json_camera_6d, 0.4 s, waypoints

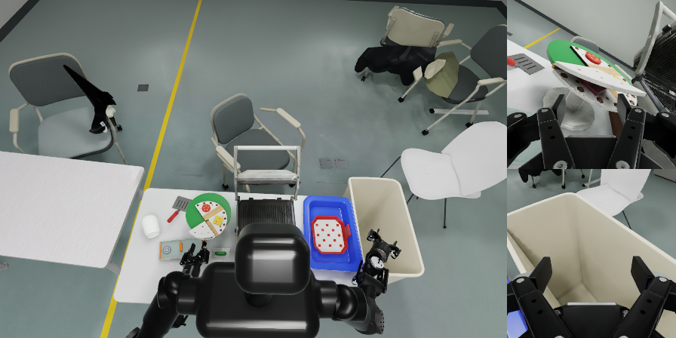R 636 320 1332, 58 -32 75, 75 56 -34, 87. L -250 345 1278, 12 -71 70, 88 -25 -41, 62. Camera 1423, 2 -55 -84
{"right": {"position": [0.636, 0.320, 1.332], "rotation": [0.315, -0.762, -0.566, 0.753, 0.564, -0.340], "gripper": 0.087}, "left": {"position": [-0.250, 0.345, 1.278], "rotation": [-0.464, -0.660, -0.591, 0.877, -0.252, -0.409], "gripper": 0.062}}

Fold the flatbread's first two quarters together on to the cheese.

{"right": {"position": [0.636, 0.320, 1.332], "rotation": [0.316, -0.762, -0.566, 0.752, 0.564, -0.340], "gripper": 0.087}, "left": {"position": [-0.247, 0.344, 1.278], "rotation": [-0.959, -0.269, -0.088, 0.248, -0.650, -0.718], "gripper": 0.062}}
